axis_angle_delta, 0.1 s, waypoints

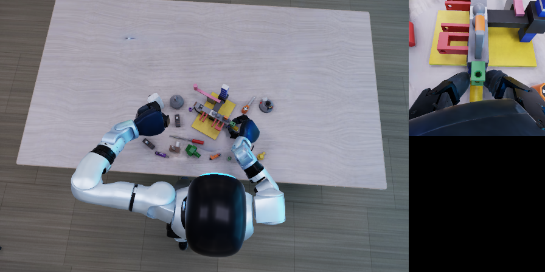R 300 -79 34, 33 59 -74, 89 -46 3, 15, tips -16 79 126, -15 101 124, -51 51 53. L 295 213 187, 71 17 -68, 4 -98 -20, 27, tips 3 65 126, 3 99 132, 43 43 56. Camera 31 27 996, 23 1 -97, 3 -100 0

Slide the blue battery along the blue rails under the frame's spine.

right position: 0.2 0.2 0.0; rotation: 0.22 0.78 -0.59 0.3; gripper: 0.0; thumb: 0.0 0.0 0.0; index: 0.0 0.0 0.0
left position: 0.0 0.0 0.0; rotation: -0.53 0.76 -0.38 0.5; gripper: 3.2; thumb: 0.0 0.0 0.0
